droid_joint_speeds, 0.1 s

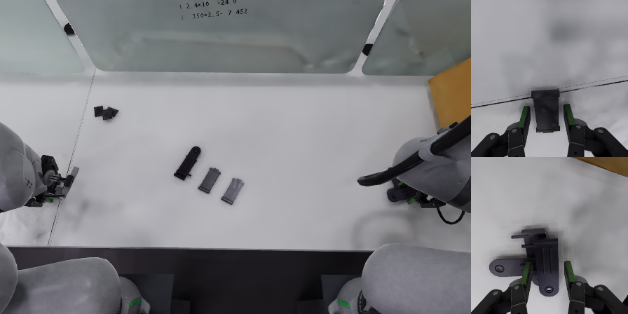R joints -28 3 0 -168 0 170 48, 289 -461 27, 0 0 -100, -96 -27 0, 47. L joints 13 11 24 -163 17 178 120, 296 527 14, 1 12 -99, -99 16 1, 49. Camera 3 2 849, 43 1 -90, 0 -100 -1

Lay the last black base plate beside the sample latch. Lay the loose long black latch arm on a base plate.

[0.00, 0.05, 0.02, 0.02, 0.03, 0.02, -0.13, 0.47, 0.06, 0.00, -0.05, -0.03, -0.03, 0.08, 0.04, 0.90]
